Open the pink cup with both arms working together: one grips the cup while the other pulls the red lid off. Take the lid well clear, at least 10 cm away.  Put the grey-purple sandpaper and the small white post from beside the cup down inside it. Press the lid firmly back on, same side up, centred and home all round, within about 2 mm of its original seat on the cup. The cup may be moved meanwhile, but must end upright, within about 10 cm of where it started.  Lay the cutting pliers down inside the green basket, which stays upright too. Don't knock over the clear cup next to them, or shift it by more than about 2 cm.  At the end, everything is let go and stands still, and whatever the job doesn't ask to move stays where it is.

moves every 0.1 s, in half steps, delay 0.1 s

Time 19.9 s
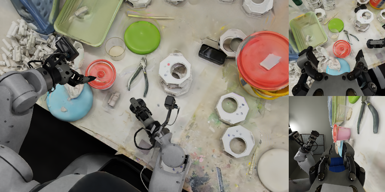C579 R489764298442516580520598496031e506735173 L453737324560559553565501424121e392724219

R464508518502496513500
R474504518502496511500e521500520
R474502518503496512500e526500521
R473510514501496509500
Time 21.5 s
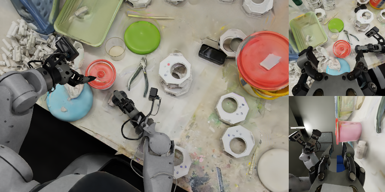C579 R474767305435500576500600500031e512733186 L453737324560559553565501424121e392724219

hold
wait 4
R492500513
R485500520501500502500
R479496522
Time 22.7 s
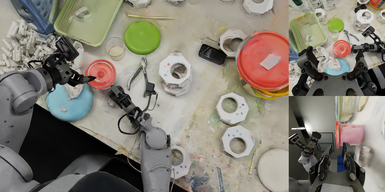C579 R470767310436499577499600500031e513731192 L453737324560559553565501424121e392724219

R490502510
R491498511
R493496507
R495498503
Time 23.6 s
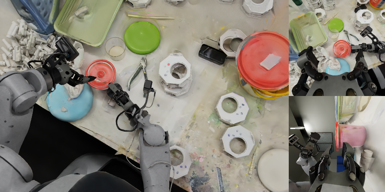C579 R469767312435500576500600500031e514730195 L453737324560559553565501424121e392724219

R500500500500500500470
R500500500500500500482
hold
hold
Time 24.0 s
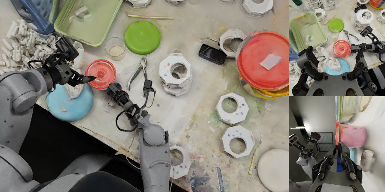C579 R469767312435500576500600500005e514730194 L453737324560559553565501424121e392724219

hold
R501478497500502500496
R502456496500506500496
R515440483503512501496 L519514482499512496500
R525440469503514501496 L539528461499524491500
R522454465501514502496e502520428 L538536460497522492500
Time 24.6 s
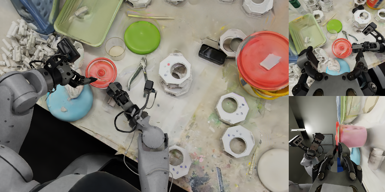C579 R470758311440500580500600500005e512733186 L456738322565558550561501420121e392724218

R531470457501514502496e507518428 L535538462497520492500
R537482444502514499496 L535542459498524489500
R542490445500514500496 L533546460496522491500e473486499
R544496444500514500496 L530548463497522492500e462482509
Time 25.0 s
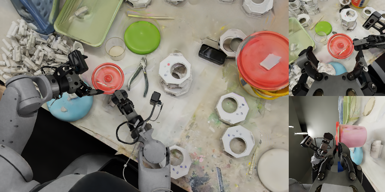C579 R477752302448500585500600500005e512736171 L464745314576553538546496412121e391723216

R548502443500516500496 L532550459498526494500
R546508442500516500496 L529548461497524492500
R544512444500516500496 L533546463497522492500e473490528
R546516442500516500496 L534546465499524491500e467488537
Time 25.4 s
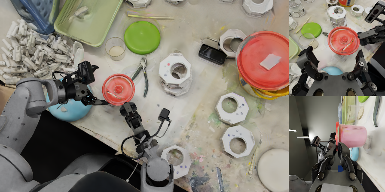C579 R486753292457500590500600500005e511736158 L470753306585548524531493405121e387721218

R542518445500514500496 L531550460498526494500
R542522445500514500496 L531548464497524492500
R545524445500516500496 L537544465499524491500e488500547
R542528447500516500496e483484454 L534542468499522491500e481494554
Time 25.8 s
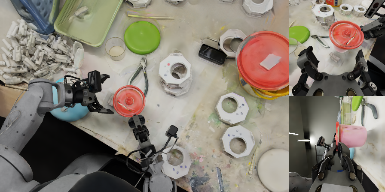C579 R494757281467500594500600500005e510734147 L477762299590542509514491401121e385721225

R536540454500514500496e482486466 L535548462498526494500
R532552461499514503496 L539550461497528492500
R525550469498512501496 L535540469499524491500e502500564
R513526484498508501496 L539540471500524493500e506498569
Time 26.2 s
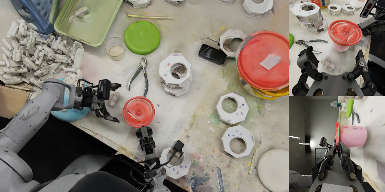C579 R501765273476499597500600501005e507732140 L484771291593535492496490401121e384721235

R505506494 L545542470500524493500
R503502498 L545536474500522493500
R503502498 L542526484501512497500e519502550
R503502498 L539516490e510496539
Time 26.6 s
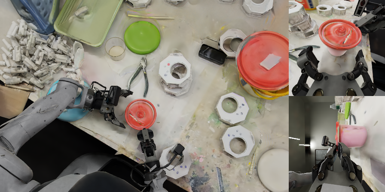C579 R501767272478499598500600500005e507732140 L493778286593531479481491402121e388722246

R503502498 L531512489
R503502498 L525510490
L523506494
L519506496e499490530
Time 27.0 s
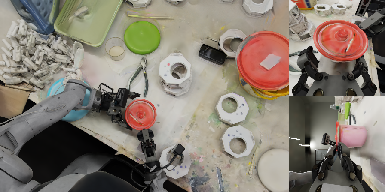C579 R502767271478499598500600500005e507731139 L499780284592531478480491403121e390722251

L515506497e494486538
L508506494
L509504496
L512504499
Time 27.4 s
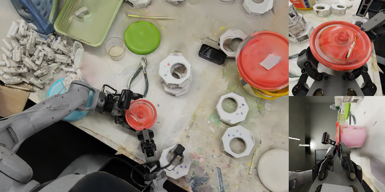C579 R502767271479500598500600500005e507731139 L501781284592531478480491403121e390721255

L513504498e501492523
L509502496e497488528
hold
hold
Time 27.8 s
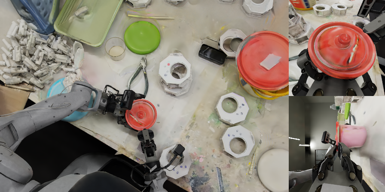C579 R502767271479500598500600500005e507731139 L503782283593531478480491402121e390720258

hold
hold
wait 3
L500500500500500500460
L501500502500500500460
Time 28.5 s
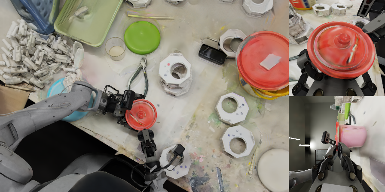C579 R502767271479500598500600500005e507731139 L503782283592531478480491403115e390720258

L501500502500500500460
R493500500 L500500507500498500460
R493500500 L500500507500498500460
R493500500 L500500507500498500460
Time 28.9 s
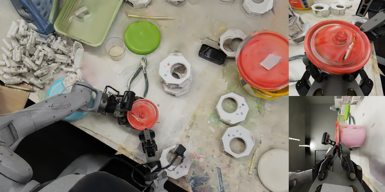C579 R503767271480500598500600500005e507731139 L503782282592531477479490403098e390720258

R493496500496496498496 L500500507
R493492500491498497496 L500500507
R493488500489498498496 L502500506
R494484499490498500496 L501500504e497492517
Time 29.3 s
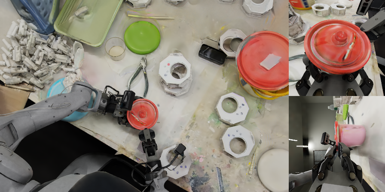C579 R503767272479505598501600495005e507731138 L503782283592531477479490403098e390720258

R494480499493498497496 L501500504e496488519
R492478498496498498496 L498500504
R493470500503500501496 L498502504
R494464499509500503496 L498500504
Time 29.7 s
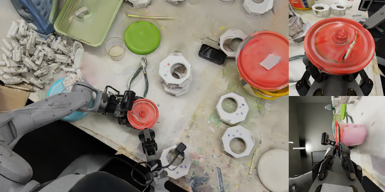C579 R502764271479510597502599490005e506730137 L503782283593531478480490403098e390719260

R525468505511500502496 L499500496
R550470510508500502496 L498500494e497492514
R575476514509502499496 L499500496e496490515
R578480515509502499496 L499502496
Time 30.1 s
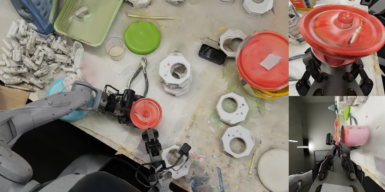C579 R507760271478505597500600494005e508731136 L503782284593531478480490402098e389718262

R582486514507502500496
R551488511
R552490513505500497496
R562490513506500498496
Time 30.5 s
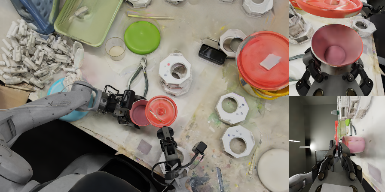C579 R520759273478503597499600497005e514733139 L503782283592531478480491403098e389718262

R585488515506502498496
R557490512506502498496 Le497490514
R557490512e517508522 Le497490514
R564490512
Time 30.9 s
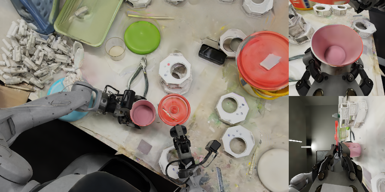C579 R531759275478501598499600499005e520734142 L503782283593531478480490402098e389717263

R581488515
R558490511
R548490511
R541492511
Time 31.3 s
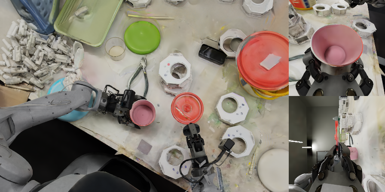C579 R543758276478500598499600500005e525735146 L503782283592531478480491403098e389717264

R543490510
R534490508
R527490508
R523492509
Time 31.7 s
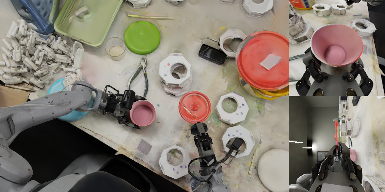C579 R550758277478500598499600500005e529735148 L503782283592531478480490403098e389717264

R519490506 Le498494511
R516490506 Le498492511
R516490506
R516492506
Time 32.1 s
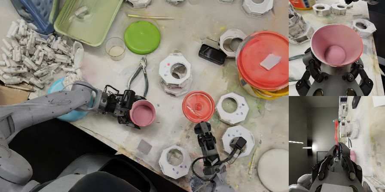C579 R553758278478500598499600500005e530735150 L503782283592531478480491403098e389716265

R516490506
R511490505
R508490504
R503492505
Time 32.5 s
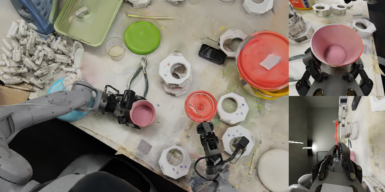C579 R555758278478500598500600500005e532735150 L503782283592531478480490403098e389716265

R503490505
R502490503
R502490503
R502492503
R502494503
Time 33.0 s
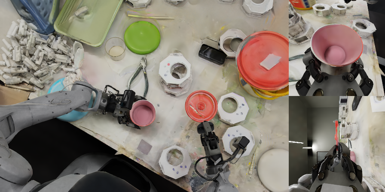C579 R555758278478500598500600500005e532735150 L503782283593531478480490403098e389716266

R501496502
hold
hold
hold
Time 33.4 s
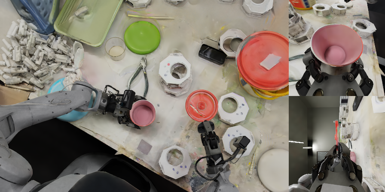C579 R555757278479499598500600501005e532735151 L503782283593531478480490403098e389716266

hold
L500500500500500500523
L500500500500500500523
L500500500500500500520
L500500500500500500505
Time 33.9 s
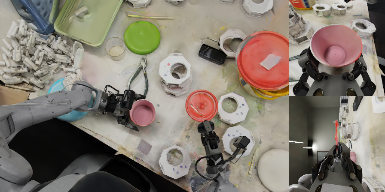C579 R555757278479499598500600501005e532735151 L503782283593531478480490403117e389716266

hold
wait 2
L471492507
L444482514
L435484515
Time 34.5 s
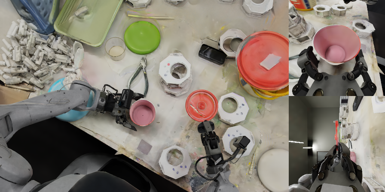C579 R555757278479499598500600501005e532735151 L500780284593530478480491402119e386714266

L449478510495492511500
L458472509490482521500
L467462508489478527500
L473462506487478528500
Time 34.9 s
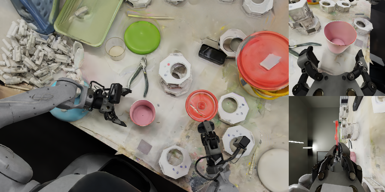C579 R555757278479499598500600501005e532735151 L490776288591539485491485402119e377705266

L479458505489480527500
L479458505489480527500
L480456506489478527500
L481456508490478528500
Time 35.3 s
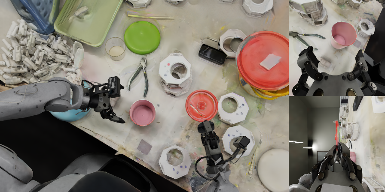C579 R555757278479499598500600501005e532735151 L485768291582557496512477404119e369693268

L481456508489480527500
L482456510489480527500
L480458513489478527500
L484456516491478526500
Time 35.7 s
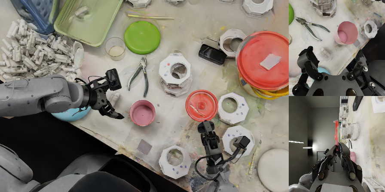C579 R555757278479499598500600501005e532735151 L481761294568573504534473410119e367685272

L481466522491478526500e506500508
L479472526491478526500e510512508
L484498523491478526500
L491522518490478524500
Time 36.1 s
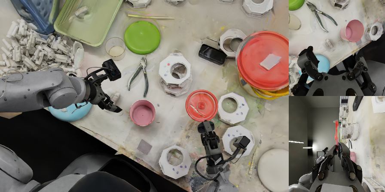C579 R555757278479499598500600501005e532735151 L475756298550586508554476419119e368684274

L497540509488476525500
L500542507489476527500
L506542501488478525500
L506544501488478525500
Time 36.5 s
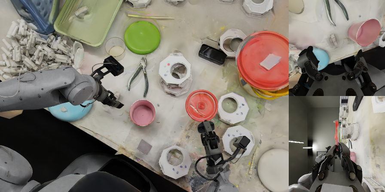C579 R555757278479499598500600501005e532735151 L472764300530595508572483433119e377695277

L506540501490480524500
L507534500492484520500
L507528500494488516500
L504516499496494508500
